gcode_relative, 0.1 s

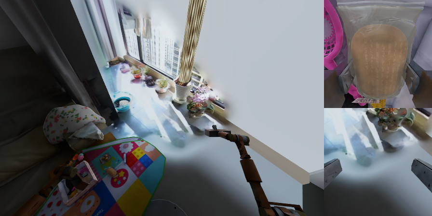R 684 -439 199, 67 -1 -75, -1 -100 1, 84. L 362 546 34, 0 0 -100, -58 -82 0, 40. Base. Camera 168 -1 995, 70 -3 -71, -2 -100 2

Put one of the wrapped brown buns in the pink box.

T2 G91 G1 X0.2 Y-0.3 Z-0.8 A0.0 B0.0 C0.0 S35.5
